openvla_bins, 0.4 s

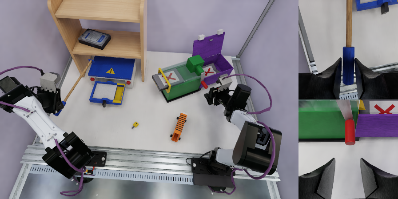R 321 -32 928, -36 -54 76, 92 -33 21, 45. L -392 23 766, 17 -15 97, 96 24 -13, 21. Camera 888, 2 -52 -85

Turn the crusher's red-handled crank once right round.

128 128 128 128 128 128 132 148 118 136 126 159 177 0
